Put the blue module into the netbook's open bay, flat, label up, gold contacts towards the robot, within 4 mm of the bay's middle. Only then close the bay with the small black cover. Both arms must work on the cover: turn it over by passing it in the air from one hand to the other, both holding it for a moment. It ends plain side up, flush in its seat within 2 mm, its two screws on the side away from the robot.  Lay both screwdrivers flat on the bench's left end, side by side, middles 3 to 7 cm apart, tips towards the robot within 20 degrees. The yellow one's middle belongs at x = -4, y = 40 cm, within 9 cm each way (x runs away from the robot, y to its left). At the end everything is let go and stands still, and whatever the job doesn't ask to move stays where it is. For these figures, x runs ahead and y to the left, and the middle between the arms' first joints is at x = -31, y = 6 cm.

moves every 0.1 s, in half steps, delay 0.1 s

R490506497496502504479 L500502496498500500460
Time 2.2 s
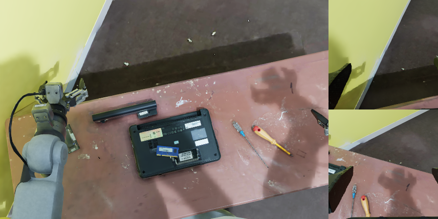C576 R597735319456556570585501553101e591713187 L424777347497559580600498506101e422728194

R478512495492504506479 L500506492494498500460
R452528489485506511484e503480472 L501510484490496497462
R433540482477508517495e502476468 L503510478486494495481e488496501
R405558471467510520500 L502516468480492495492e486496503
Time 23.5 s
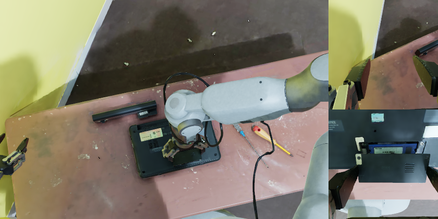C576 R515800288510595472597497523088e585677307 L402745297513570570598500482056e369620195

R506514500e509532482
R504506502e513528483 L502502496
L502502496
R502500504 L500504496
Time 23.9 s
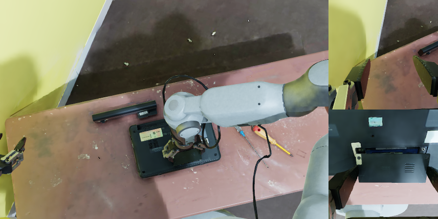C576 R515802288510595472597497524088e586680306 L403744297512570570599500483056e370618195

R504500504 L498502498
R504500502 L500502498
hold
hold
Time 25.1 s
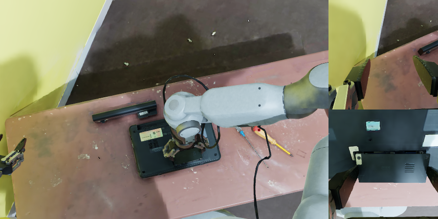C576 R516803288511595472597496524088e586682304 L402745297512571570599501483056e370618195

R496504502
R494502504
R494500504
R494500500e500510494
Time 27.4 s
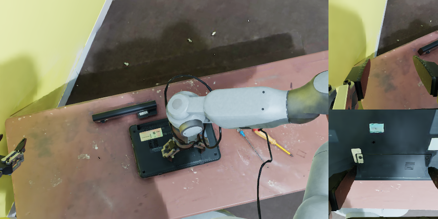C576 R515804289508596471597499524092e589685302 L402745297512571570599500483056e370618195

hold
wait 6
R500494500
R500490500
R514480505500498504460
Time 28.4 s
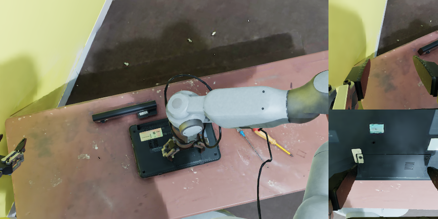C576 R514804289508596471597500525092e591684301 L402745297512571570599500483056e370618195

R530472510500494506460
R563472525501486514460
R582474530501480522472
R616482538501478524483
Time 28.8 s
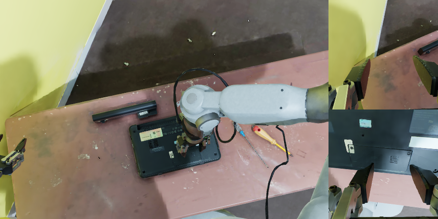C576 R525798293500596472593510534042e599675299 L402745297512571570599500483056e370618195

R620486538499474526492
R634492545499474524500e515346525
R649492554501470526500e522382501
R665498557501468526500e539430474
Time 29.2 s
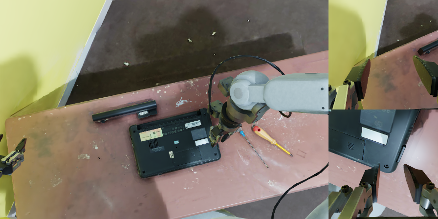C576 R544796301486594470581529551035e610657297 L402745297512571570599500483056e370618195

R669502553501468528500e538464468
R654506548501472526500e521486481
R642510544499476522500
R600510531499486512500
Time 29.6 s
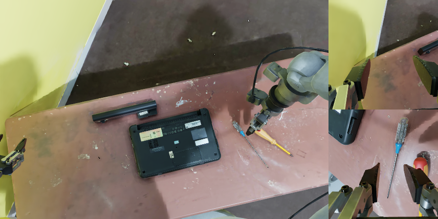C576 R571796310473590466560544567035e614651294 L402745297512571570599500483056e370618195

R561512519502492506500
R526508503
R514506497
R502502492
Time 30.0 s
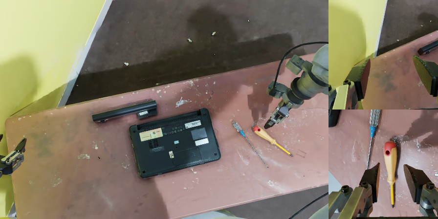C576 R578797313471590466557545569035e614652294 L402745297512571570599500483056e370618195

R502502492
R502502494
R502502496
hold
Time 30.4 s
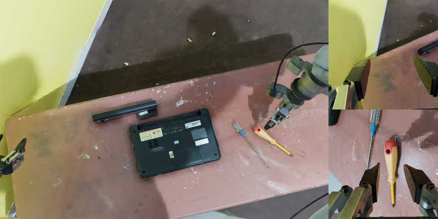C576 R578798313471589466557545569035e613652294 L402745297512571570599500483056e370618195

hold
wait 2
R498508498500496500500
R496514494500494500500
R491528489498492500500
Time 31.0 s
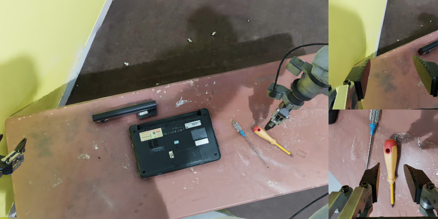C576 R578799312472589465555545570035e612654295 L402745297512571570599500483056e370618195

R489538487500490500500
R487540487500492500500
R489536487
R492526492
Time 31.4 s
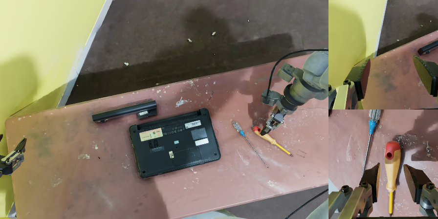C576 R576806309474589463552545573035e609658298 L402745297512571570599500483056e370618195

R494518494
R496508500
R496502502
R494502502
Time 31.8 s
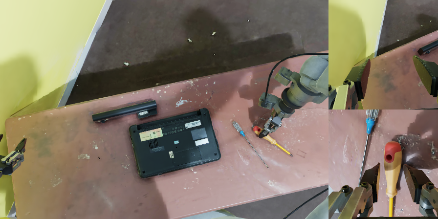C576 R576808308474589463552545573033e608660298 L402745297512571570599500483056e370618195

R494502502
R496502502
R496502502
R496502502
R496502502
R496502502
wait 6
R496502500500500500467
R496502500500500500467
R498500500500500500478
R500500500500500500478
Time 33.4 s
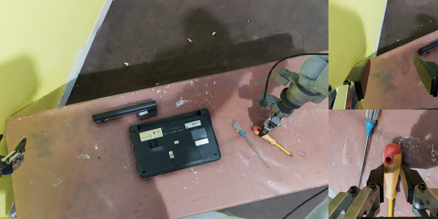C576 R575809308474589463552545573023e608660298 L402745297512571570599500483056e370618195

R500498500500500500478
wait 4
R502490502
R502482502
R500462502
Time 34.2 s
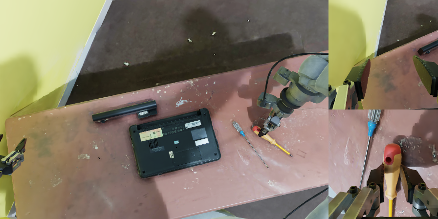C576 R575807309474589463552545573023e609658298 L402745297512571570599500483056e370618195

R498446498
R474440497500504502490
R452444491500506502490
R413460481500510502490
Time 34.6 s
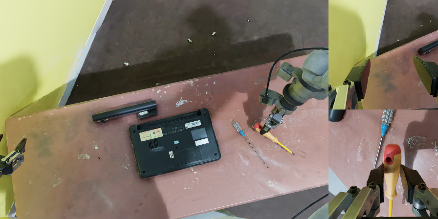C576 R572797308474589464554545571023e613652295 L402745297512571570599500483056e370618195

R385474476500514502490
R364484467498514504490
R360488464498514504490
R356492460498514504490
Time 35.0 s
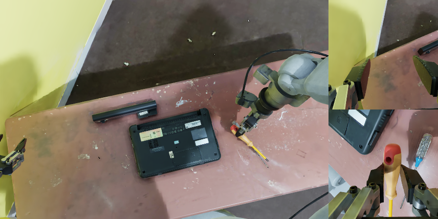C576 R547793304469590468563545564023e612651296 L402745297512571570599500483056e370618195

R358494458498516504490
R358496460498516504490
R358498460498514504490
R358498460498514504490
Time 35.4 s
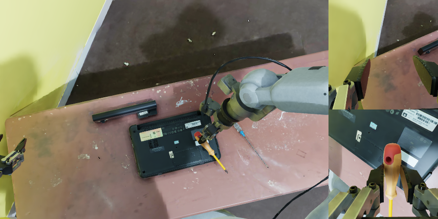C576 R519793298464589472570546555023e605657301 L402745297512571570599500483056e370618195

R360498460498516504490
R362500461498516502490
R362502463498514502490
R360504462498514504490
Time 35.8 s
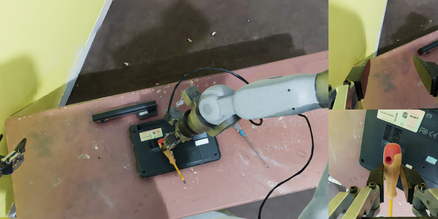C576 R490793292460588476576547545023e591667307 L402745297512571570599500483056e370618195

R362506465498516502490e427574510
R364508467498518502490e426582500
R358506466498518504490
R362508467498518504490
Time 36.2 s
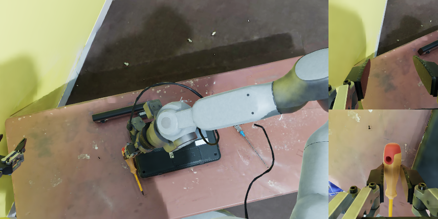C576 R463794286456588481581548535023e575680309 L402745297512571570599500483056e370618195

R361510469498518502490e407582479
R363514469498518502490e408588465
R359512468498518504490
R371518473498518502490
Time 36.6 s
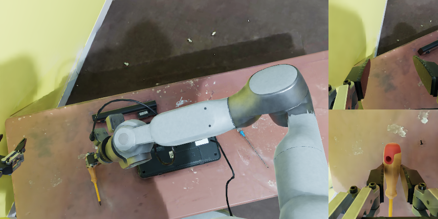C576 R435796280453587487584549525023e555695304 L402745297512571570599500483056e370618195

R381524476498518500490e407572441
R417538484500512500490e435568436
R441548485498510502490
R476550497498506500490
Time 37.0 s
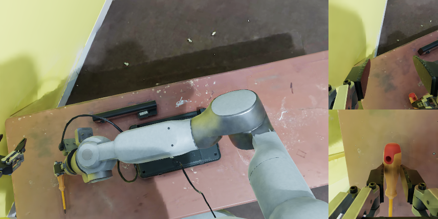C576 R416802277451587491585550517023e541707294 L402745297512571570599500483056e370618195

R492544498
R498530500e509552442
R500518496e508540454
R498506496
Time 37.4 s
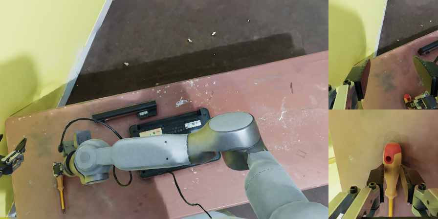C576 R415808276451587491585550517023e540714286 L402745297512571570599500483056e370618195

hold
hold
hold
R502502498500500498514
R500500500500500500510
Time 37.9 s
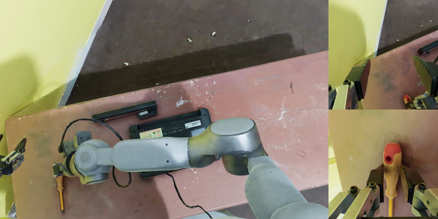C576 R415808276451587491585549516024e540716284 L402745297512571570599500483056e370618195

R498498498500500500508
hold
hold
hold
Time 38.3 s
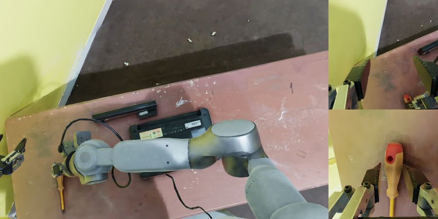C576 R414808276451587491585550516031e540717283 L402745297512571570599500483056e370618195

Re498496506
Re498494506
Re498494508
R504496500
R506490500
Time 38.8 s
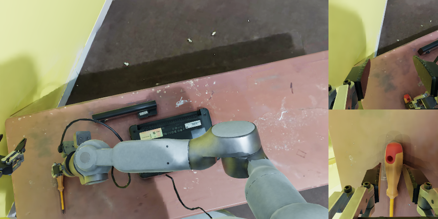C576 R415808276452587491586549516031e542717283 L402745297512571570599500483056e370618195

R518478505
R527466511
R553458521502498498500
R573454526504494494500
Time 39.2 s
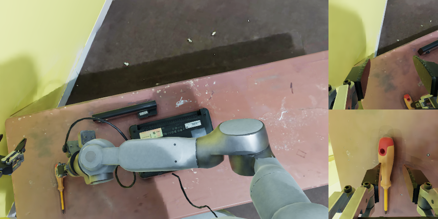C576 R422804277453588490586548517031e549716284 L402745297512571570599500483056e370618195

R596458531504492492500e585486517
R608460534504492492500e596486509
R618466534505492490500
R619468530507490490500
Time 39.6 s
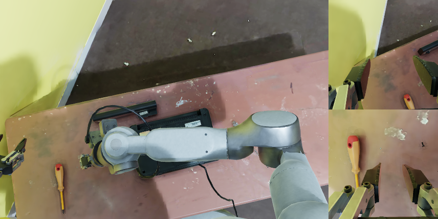C576 R446798283462592490589540523031e566712288 L402745297512571570599500483056e370618195

R616470536507490490500
R620474534507490490500e592470495
R620478534507490490500e593470487
R620482532505492490500
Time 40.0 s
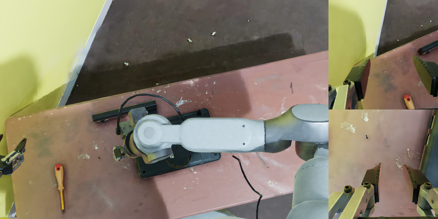C576 R471794289470595492590531532031e585705289 L402745297512571570599500483056e370618195

R620486532505492490500
R620486538507490488500
R620490536507490488500
R620492534507490490500
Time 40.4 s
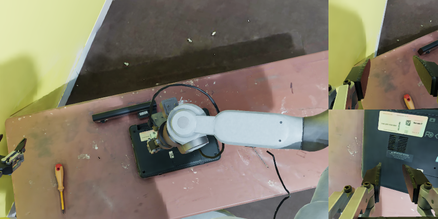C576 R497793295479598493589522539031e601695286 L402745297512571570599500483056e370618195

R624496535507492488500
R624498535507492488500
R620500534507490490500e557432485
R624504537505490488500e551430485
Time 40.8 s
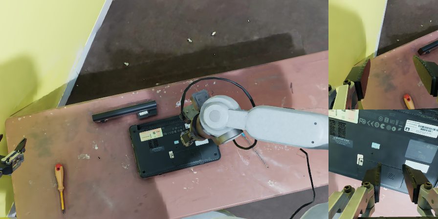C576 R523793302488599496588513546031e614684281 L402745297512571570599500483056e370618195

R626508539505490486500
R626510539507492486500
R616512532507494488500
R605510530505494490500
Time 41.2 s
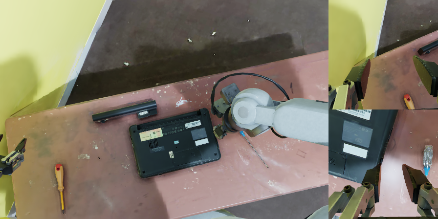C576 R548796308497600499585503552031e622672279 L402745297512571570599500483056e370618195

R571508522502496494500e510454505
R549504521502498494500
R519500511
R506496508
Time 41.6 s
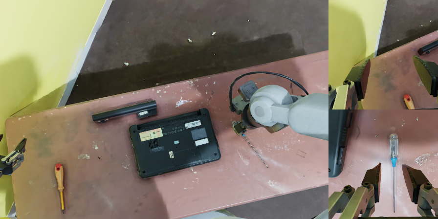C576 R559797310501600499584499554031e624665279 L402745297512571570599500483056e370618195

R500496506
R500496506
R498496504
R498496504
R498498504
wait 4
R500510504500498500500
R498520506500496500500
